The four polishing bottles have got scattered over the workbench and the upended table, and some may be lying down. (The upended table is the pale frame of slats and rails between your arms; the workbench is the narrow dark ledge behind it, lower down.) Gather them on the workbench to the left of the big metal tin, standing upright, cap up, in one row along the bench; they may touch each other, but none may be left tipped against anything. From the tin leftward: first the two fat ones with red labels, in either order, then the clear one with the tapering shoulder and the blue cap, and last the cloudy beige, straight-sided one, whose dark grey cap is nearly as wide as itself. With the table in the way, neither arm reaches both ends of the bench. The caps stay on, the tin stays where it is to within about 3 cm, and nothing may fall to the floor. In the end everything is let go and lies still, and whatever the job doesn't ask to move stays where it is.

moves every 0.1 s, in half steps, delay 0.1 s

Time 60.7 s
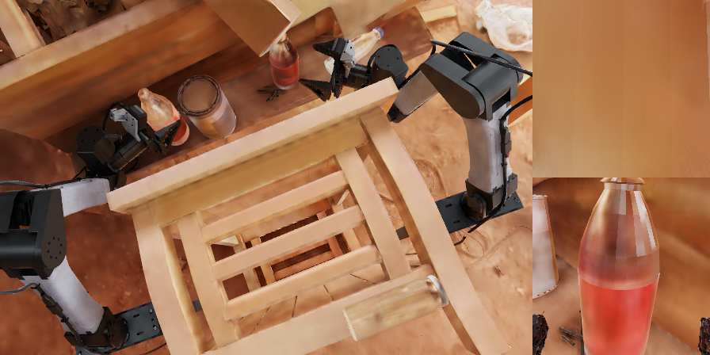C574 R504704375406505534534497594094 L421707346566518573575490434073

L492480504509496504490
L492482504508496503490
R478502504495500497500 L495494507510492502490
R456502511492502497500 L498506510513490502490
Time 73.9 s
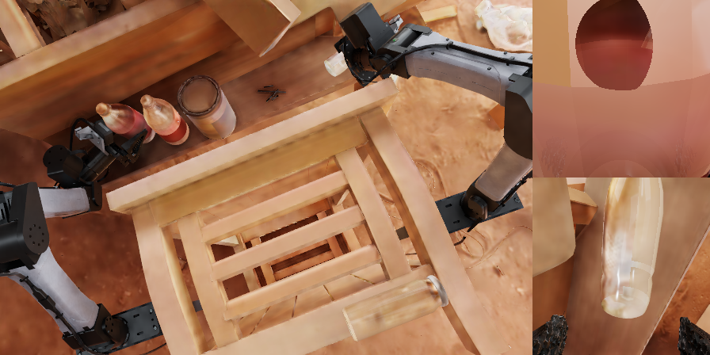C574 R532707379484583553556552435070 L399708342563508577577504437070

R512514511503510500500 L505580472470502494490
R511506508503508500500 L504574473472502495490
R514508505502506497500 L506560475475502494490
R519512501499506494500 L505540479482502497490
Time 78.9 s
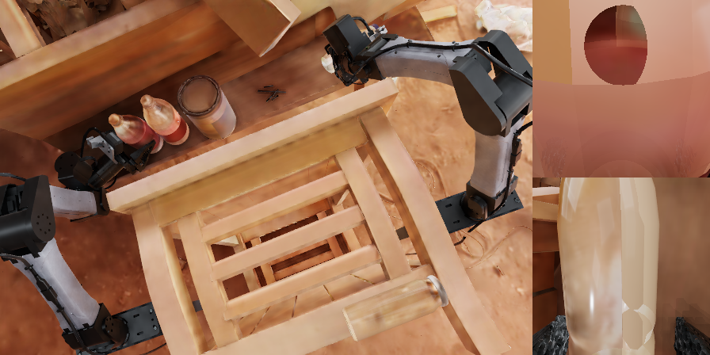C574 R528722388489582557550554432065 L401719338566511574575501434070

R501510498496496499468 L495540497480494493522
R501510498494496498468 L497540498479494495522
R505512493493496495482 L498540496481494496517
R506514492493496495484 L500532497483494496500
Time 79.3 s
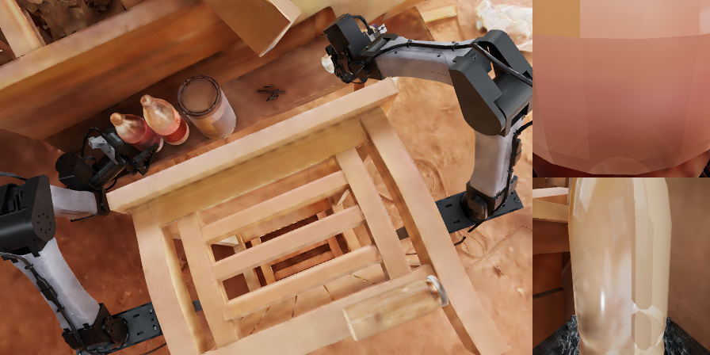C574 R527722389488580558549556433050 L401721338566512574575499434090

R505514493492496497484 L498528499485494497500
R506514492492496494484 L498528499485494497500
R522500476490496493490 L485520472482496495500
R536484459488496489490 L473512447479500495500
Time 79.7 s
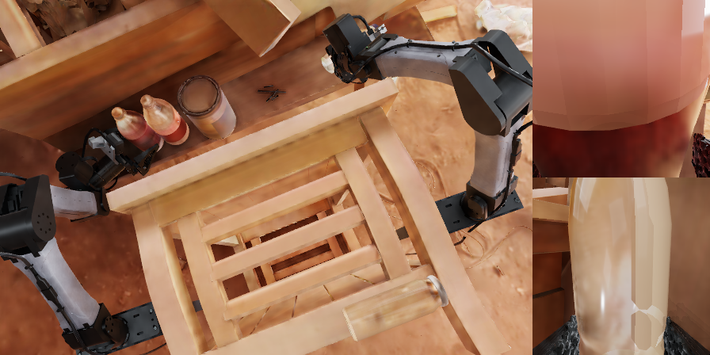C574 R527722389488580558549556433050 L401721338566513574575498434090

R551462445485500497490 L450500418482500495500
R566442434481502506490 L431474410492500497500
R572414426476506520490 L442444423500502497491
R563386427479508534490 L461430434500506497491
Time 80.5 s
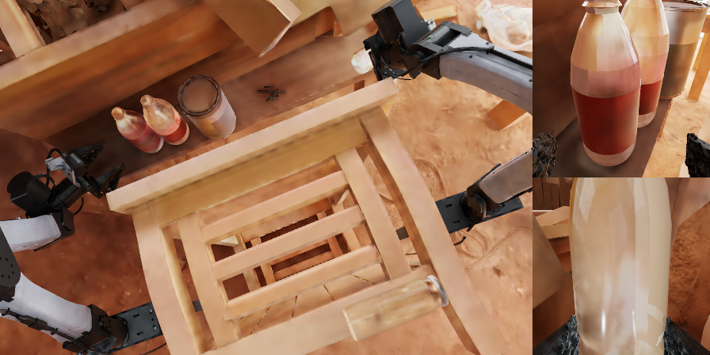C574 R543696373478583552542556428050 L388703320567513573574497433082

R481308419541426504490 L573342504486510500500
R467306418552418499490 L570358508480504498500
R455316415561412494490 L573378500469498495500
R448324415567410491490 L577388498463498494500
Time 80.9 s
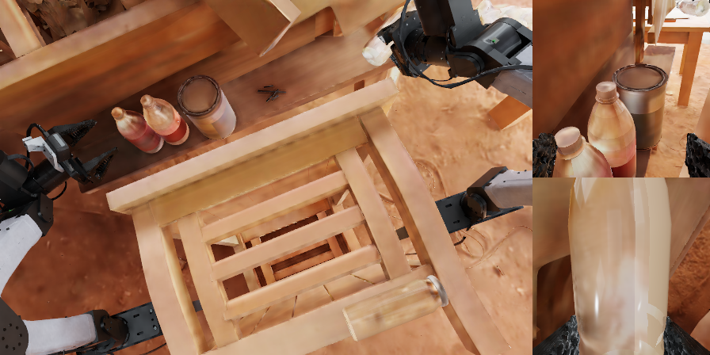C574 R543669363461572558558568455050 L400674320573512567567505426082

R433326429578414493490 L585388494463498494500
R420322439584416498490 L587386487465498498500
R405334441586418499490 L587386480466496500500
R395336441589418501490 L586386475469494503500
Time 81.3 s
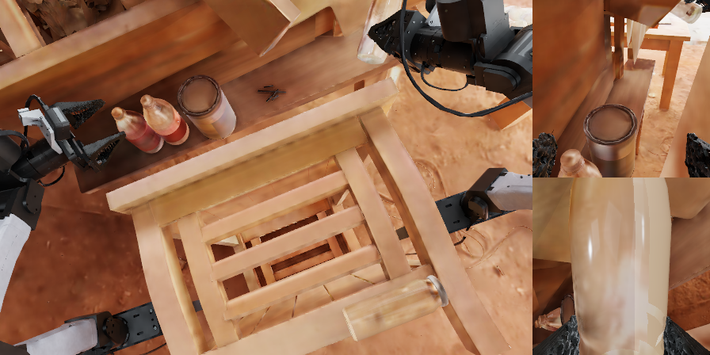C574 R533649353441556558572569507050 L418649320579517560560500420082

R379350435590418504490 L586388467472492505500
R369362433589418506490 L585392462474490509500
R355374428591420510490 L582396460476490510500
R348376421593422514490 L576402461479488510500
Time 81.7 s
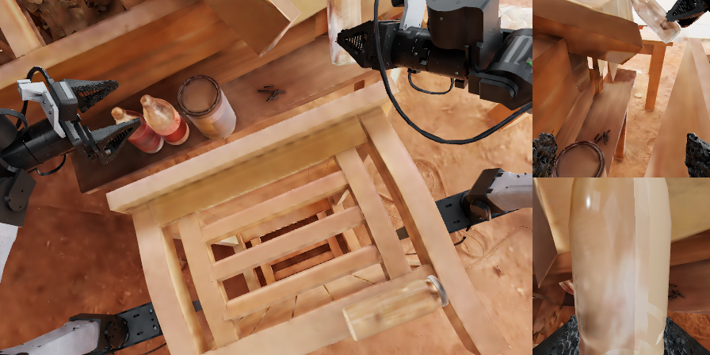C574 R515639344424543548564554554050 L435626315581521555556500417082

R342374412594426522490 L566438473478486511500
R339370409597428529490 L559474485475484512500
R342370409597434536490 L544502497472484512500
R346372410597440543490 L533506499478482511500
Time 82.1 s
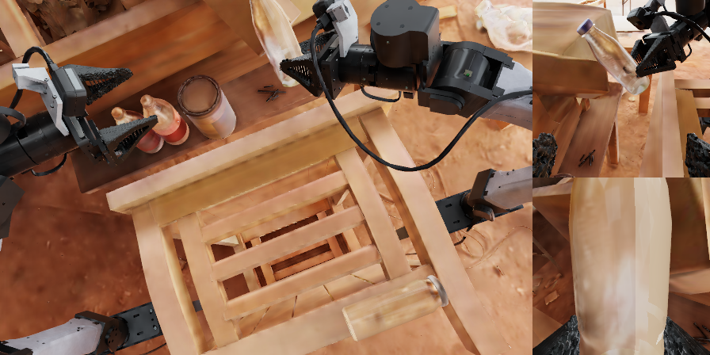C574 R492636334412533533543531585050 L448613309582523553554502416082

R370372409592448547490 L512496501484482509500
R392370410587454551490 L498486499489484505500
R423366422575462550490 L490488503490486503500
R442364433565470550490 L489498505490486503500
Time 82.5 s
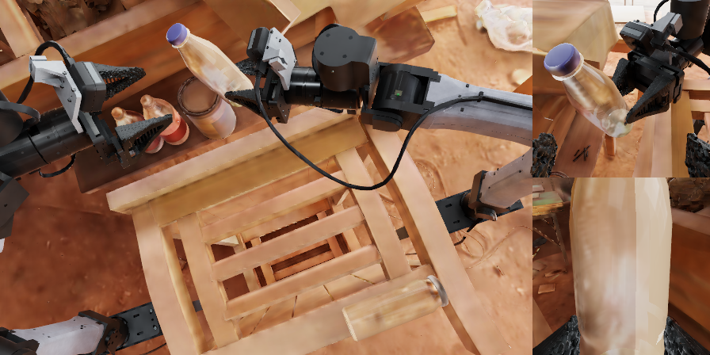C574 R469633323403516518518497598050 L452610308580527554556501417082

R458374451550478547490 L491508506490488503500
R466386464537482545490 L492512504490488503500
R477438481522488528490 L494496501497492500500
R483484493510492510490 L495482497504496498500
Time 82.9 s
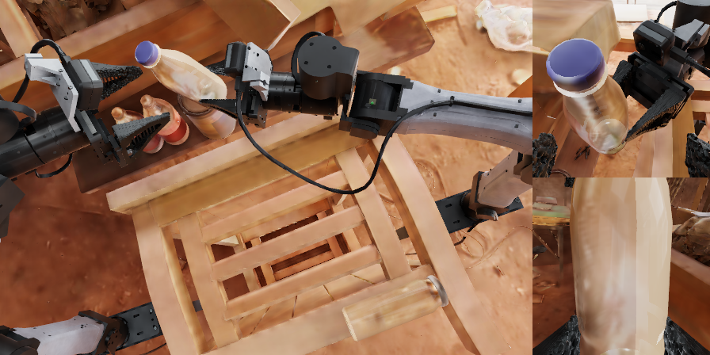C574 R462629321401505515514484598050 L452610309579528554557500418082

R492482490507492507490 L495482497
R496474488508492510490 L495482497
R499468487508492510490 L498484496
R499466487508492510490 L498484496
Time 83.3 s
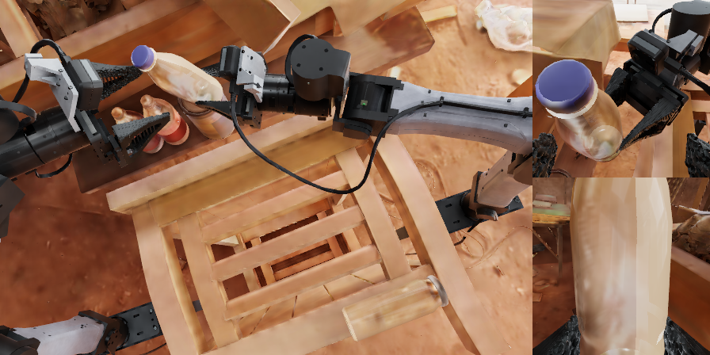C574 R461631321401506515513484598050 L452610309579528554557500418082

R499466487508492510490 L495484497
R500466486508492510490 L495484497
R500466486506492512490 L495484497
R499466487508492510490 L497484498
R500466486508492510490 L497484498
R500466486508492510490 L495484497
R500466486508492510490 L495484497
R500466486508492510490 L495484497
R500466486508492510490 L495484497
R499466487506492512490 L495484497
R501466488506492512490 L495484497
R500466490505494511490 L497484498
R501468491505496511490 L497486498
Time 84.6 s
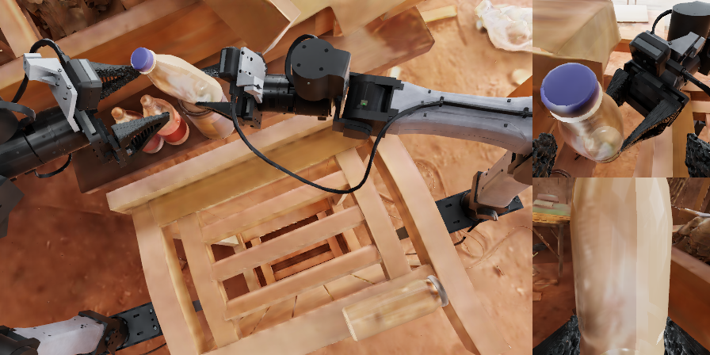C574 R461631320401506513512483598050 L451609309579528555557500418082

R500468493505496511490 L497492498
R500468493503496510490 L497494498
R500468493502496511490 L498496496
R500468493502496511490 L500496497
R500484497501498506490 L493506503501500496500
R499500502500500500490 L489514509501500491500
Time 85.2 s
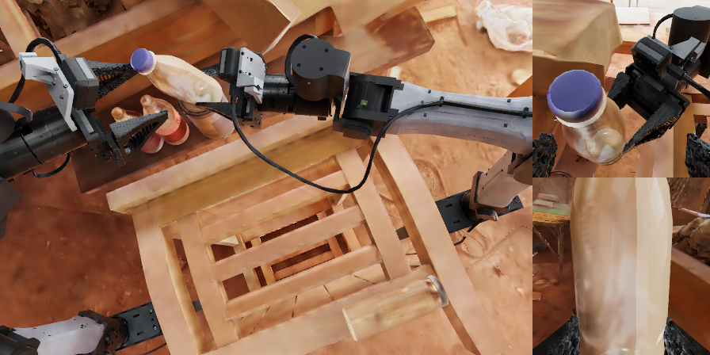C574 R461631320401506513512482598050 L451609309579527555557501418082

L483534520503500485500
L484550530504500481500
L507546542504500483500
L533530550508502486500
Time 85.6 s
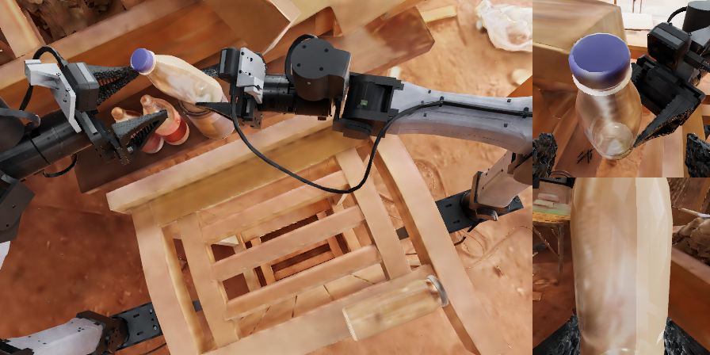C574 R461631320401506513512482598050 L449617313578523558560496420082

L558502550510502490500
L574504559506500495500
L560516554
L532512542
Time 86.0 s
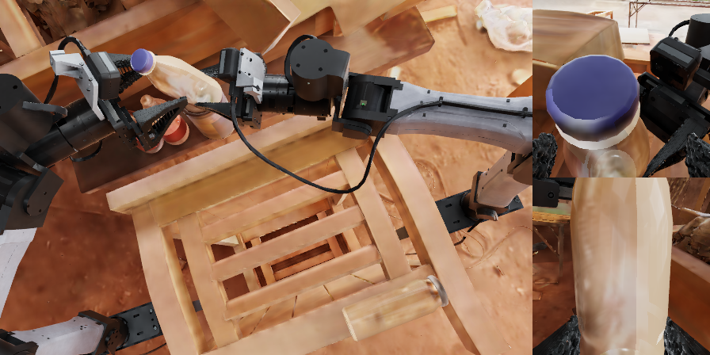C574 R460631321401506513512482598050 L459615318581516556557498418082

R501496498 L507516525497494500500
R501496498 L501518516496498502500
L500522514496498502460
L501522516496498502460
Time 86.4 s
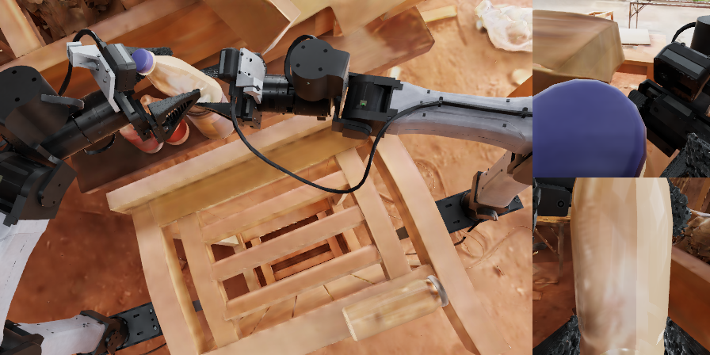C574 R460631320401506513512482598050 L459615320580515558559498419063

R502496501 L504522512496500502471
R502496501 L506522509496502502483
R502496501 L506522509496502502484
L506522509496502502484
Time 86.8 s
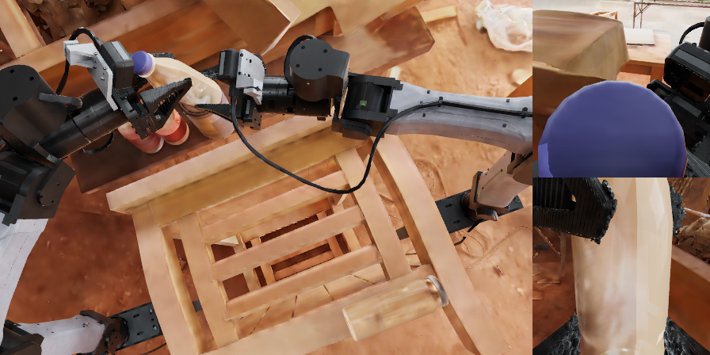C574 R460631320401506512511482598050 L458615320580515559559499420051

R502496501 L506522509
L506522509
R502496501500500500532 L506522509
R502498501500500500532 L506522509
R502496501500500500522 L506520509
L505516503
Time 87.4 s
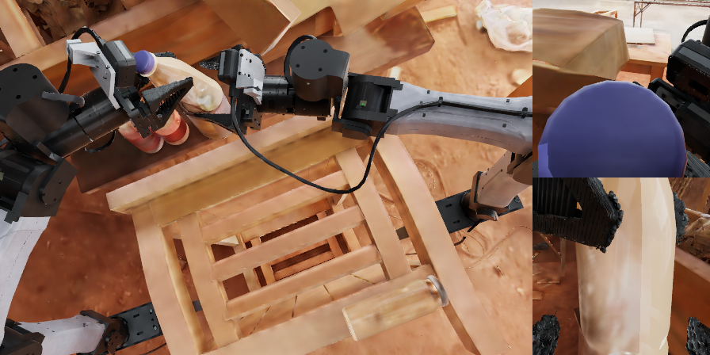C574 R460631320401506512511482598080 L459616321579516558559498420051

L503508500
L501504496
R525496496500498503500 L476482488502504501490
R550494491499496504500 L452464481504506501490
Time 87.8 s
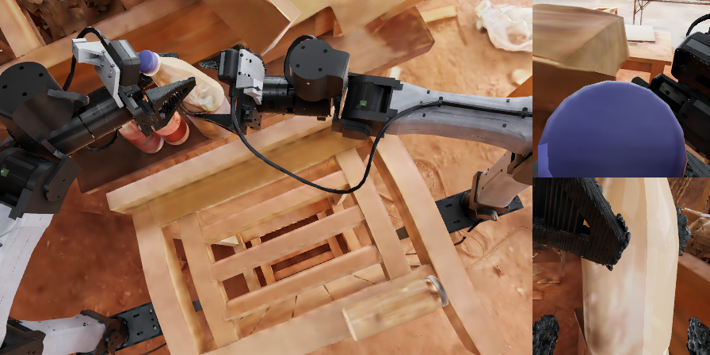C574 R460631320401506512511482598080 L459618322580517558559497419051

R599496481 L419490483498498503490
R640478474501496506500 L393520486489486505490
R660474449488502496500 L363562483479464505490
R661486427475506483500 L342592482469448505490
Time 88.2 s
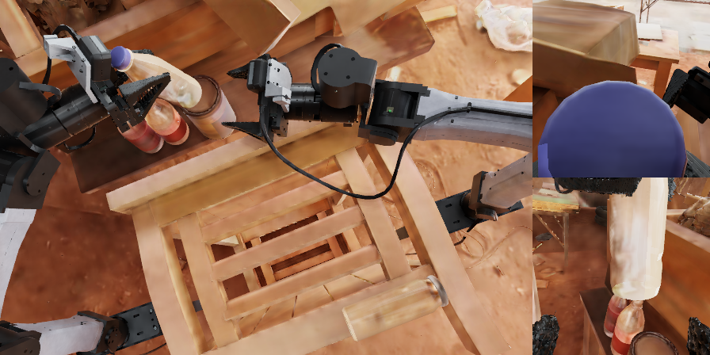C574 R477633317401509512511483598080 L444622324575521563565494424051

R652518401465504466500 L339590485476440503490
R640556383457502450500 L345578494486436502490
R633564383457500443500 L356582492489438502490
R633552390460500443500 L361580493492440504490
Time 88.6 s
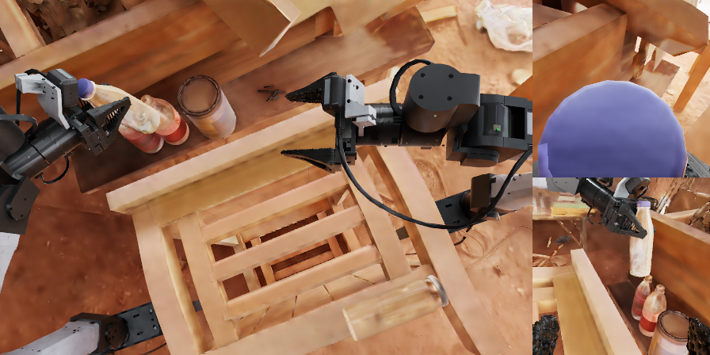C574 R499628296402521504504497600080 L420642323553533578584487448051

R635540397469498444500 L361580493494440505490
R642538402475496446500 L361582493495440507490
R646554407484492443500 L364586495496440509490
R645566411491488440500 L367588498498440510490
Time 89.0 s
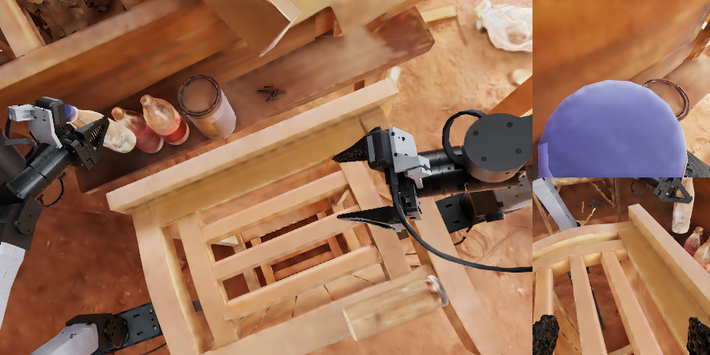C574 R517628274410541489493510599080 L400662322529543585596486475051

R642572416504484439500 L373596504498442513490
R639574424514482439500 L377602509497444515490
R623570432521480446500 L385608522498448513490
R607572441525482454500 L395618532498450513490
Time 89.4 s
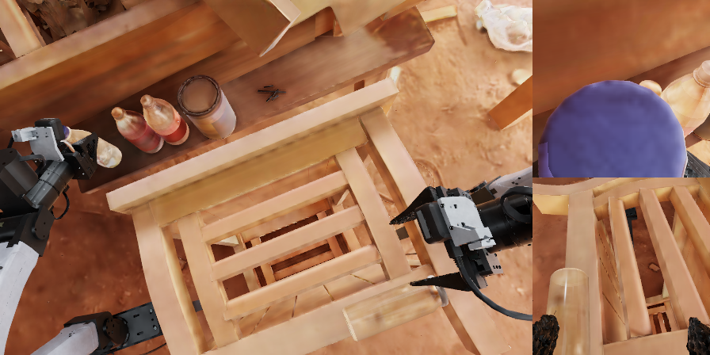C574 R538634253427562472474513596080 L383682322505551586600490500051

R587566463527488465500 L415592541505458511490
R571554479526492474500 L431556550512464511490
R544540504525500481500 L460512557522476510490
R528532519525506486500 L482494561526484508490
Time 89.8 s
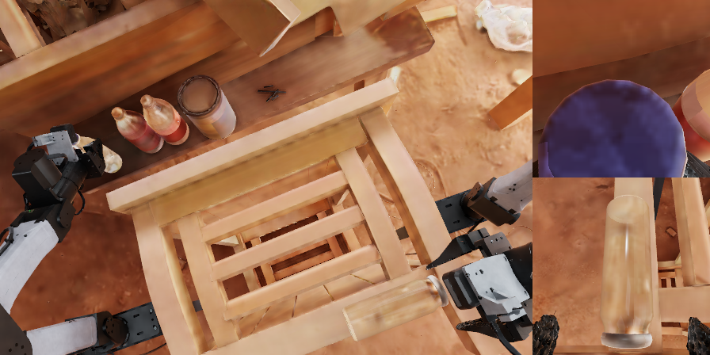C574 R550641243441575471463507593080 L374701327491554583599494515051

R515522528519508491500 L494494550521490505490
R509516529513508495500 L497500539517492504490
R510510524510506497500 L496520512502496501490
R509508519507504497500 L497540490490498500490
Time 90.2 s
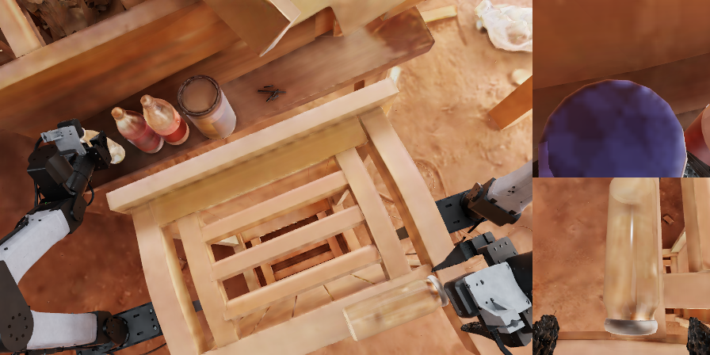C574 R551643243444579474464504593080 L375705332489550586599495516051

R507508517507504497500 L498532486490498500490
R507508517507504497500 L498524486492498501490
R507508517507504497500 L495516489494498501490
R507508517507504497500 L494510491494498501490
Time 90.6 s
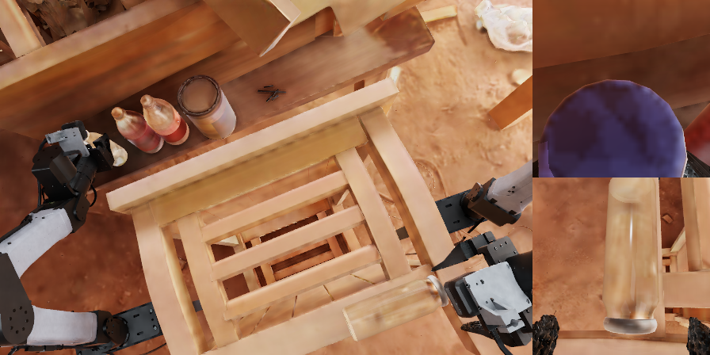C574 R551643243444579474464504593080 L375708331489552584599495516051

R507508517507504497500 L496510492494498501490
R507508517507504497500 L499510492
R506506516506504499500 L499510492
R504504512 L496510492
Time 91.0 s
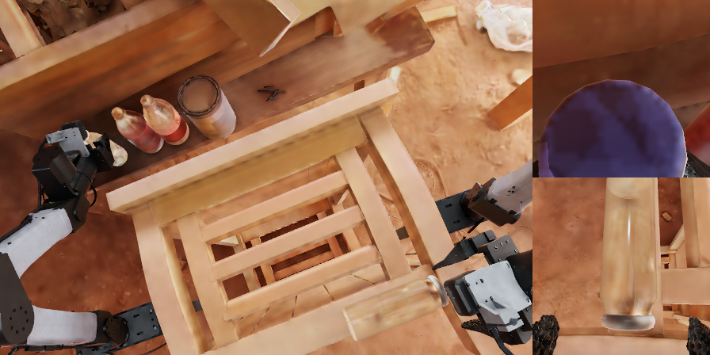C574 R552644244445580476464503593080 L375708331489552584599495516051

R503500510 L497510493
R501500508 L499510492
R501500506 L499510492
R501500506 L499510492
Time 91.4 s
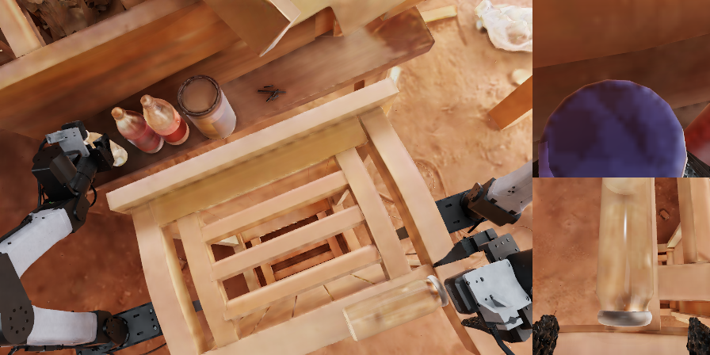C574 R552644245445580477465502594080 L375708331489552584599495516051

R501500506 L499510492
R501500506 L499510492
R501500506 L499510492
R501500506 L499510492
R501500506 L497510493
R501500506 L496510492
R502500504 L497510493
R502500504 L499510492
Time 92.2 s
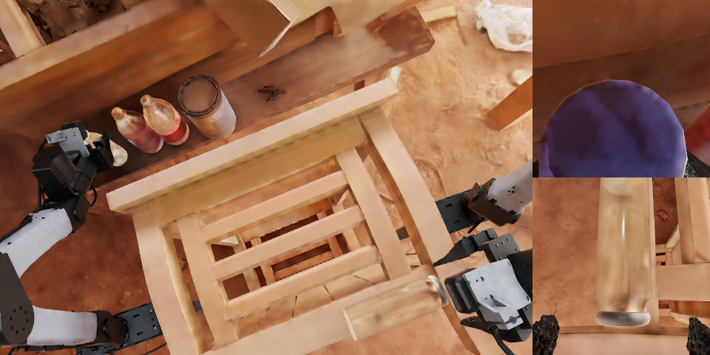C574 R552644245444580478465502594080 L375708331489553584599495516051

R502500504 L500510493
R491514496498498499500 L499520492496496502490
R478528487497496498500 L499528492497494505490
R460552477496496499500 L499540492497492505490
R446564465493492500500 L496540495498492503490
R445562457490490503500 L498534496498494503490
R447548453489488505500 L496542492496494502490
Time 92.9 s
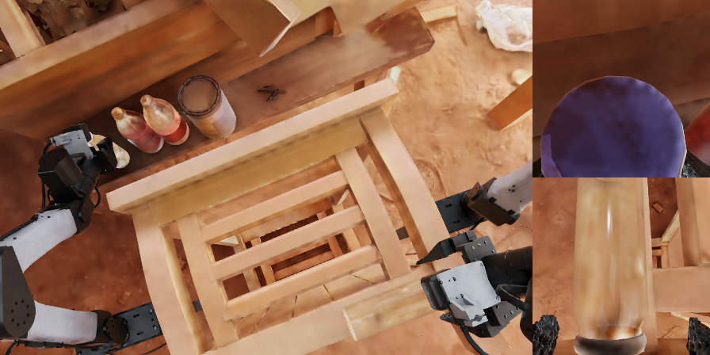C574 R546655245446583482468499595080 L375711332488551585599496517051

R462524456487488505500 L496542488493494500490
R472510463487490505500 L496544485490494500490
R482502473489492505500 L499540484486496500490
R488502482493494503500 L499538487484500499490
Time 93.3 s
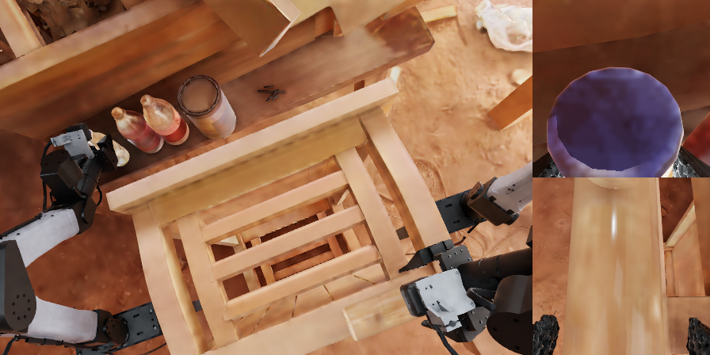C574 R543658242445581479466501594080 L375711333487548587598496517051

R491502484496494502460 L500538486484500499514
R492502487496494502460 L500538486484500499508
R492502487496494502471 L500538486484498499505
R492502487497494500482 L500526490488498499500
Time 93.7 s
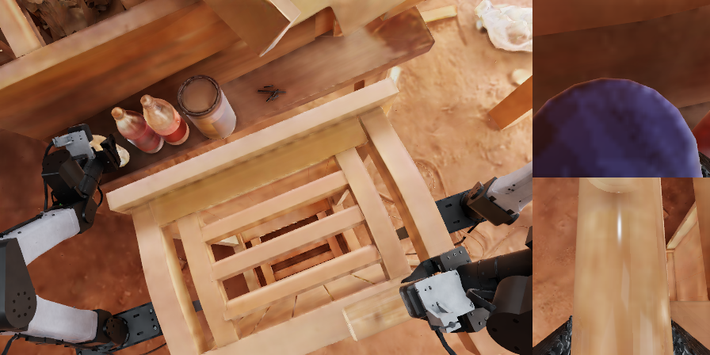C574 R543658242445581479466502594051 L375713332487551585598496517059

R492502487496494502482 L499518492491498499500
R492502487497494500482 L499516492491498499500
R494474491496496502490 L499516492491498499500
R498446496 L497516493493498500500
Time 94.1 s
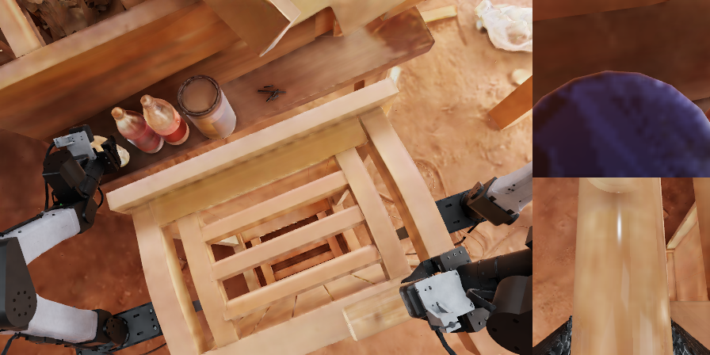C574 R543658242445581479466502594051 L375714332488551585598496517059

R489418505490506503490 L497510490493498500506
R481404513486516502490 L498504489493498500506
R453422536473538496490 L504488452488500499515
R433444551462558488490 L510470416484500499512
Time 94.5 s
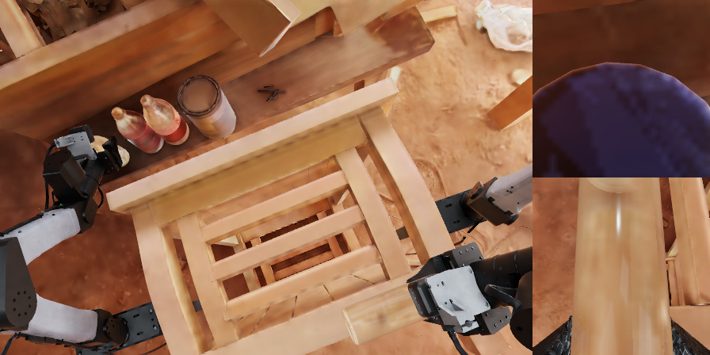C574 R539642244440577477473507596051 L375715331488553584598496517069

R408460565452572488490 L516450394487502498506
R396462564442578492490 L519438396494504498500
R383454562434576503490 L537438423499516504500
R373446560429574511490 L555442446499530512500
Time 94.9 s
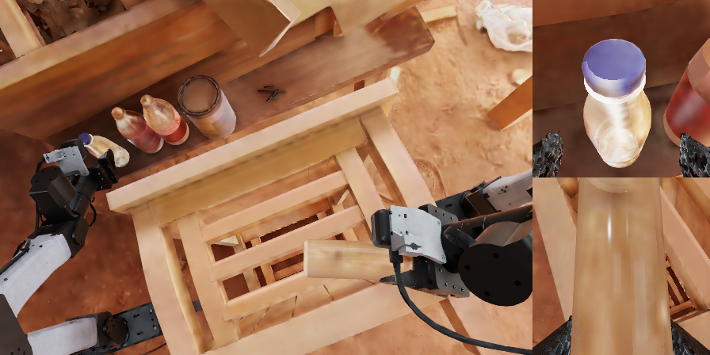C574 R524637259436576489517528594051 L378703317489552585599496515075

R367442561426572519490 L581394486514548525500
R360438564425570523490 L601346512529560535500
R356438573423566529490 L615322527540568545500
R352438579423564534490 L616310533546570549500
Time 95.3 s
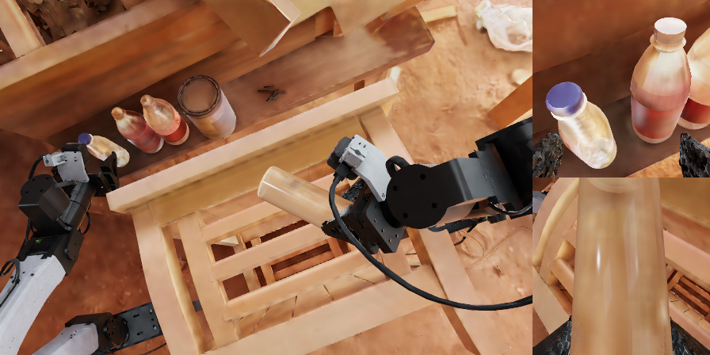C574 R506633274430571497551554567051 L391684318505540591599509491075

R350438585422558538490 L620330520547568552500
R347432590420554544490 L621346512545566554500
R345428596420548549490 L627350503552564558500
R345426599419544553490 L631348501559564558500
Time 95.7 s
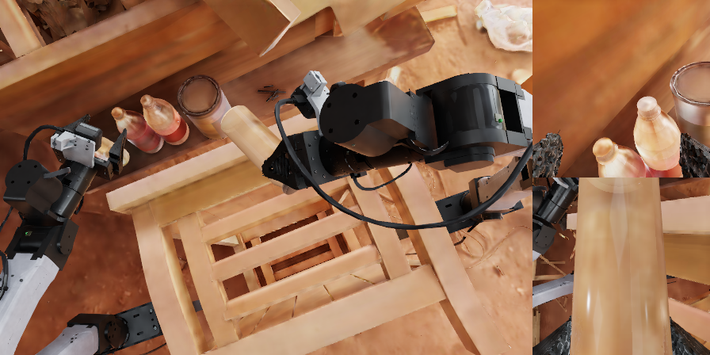C574 R486630293422562503561576522051 L410660323529521593586537465075

R365424591425534555490 L637352489566560559500
R385424581431526554490 L639358480574558559500
R410422559444514551490 L636390463567552554500
R422416545456508550490 L625416453562548551500
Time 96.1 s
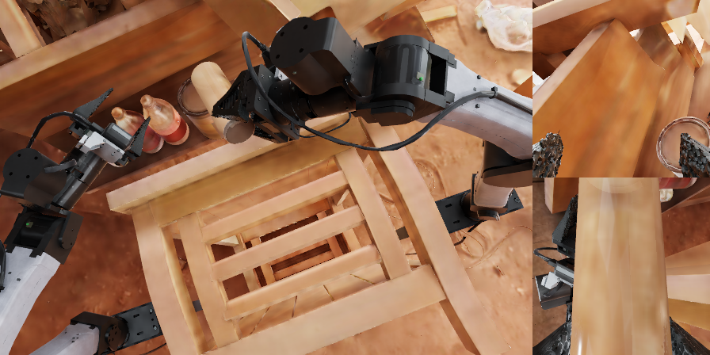C574 R471627308414552505551585485051 L429643322551507585562566457075

R433424526471498545490 L603448455549538542500
R436434514484494540490 L584466461539532535500
R452448506493492531490 L552466475530520523500
R464452502498492528490 L530460485525512513500
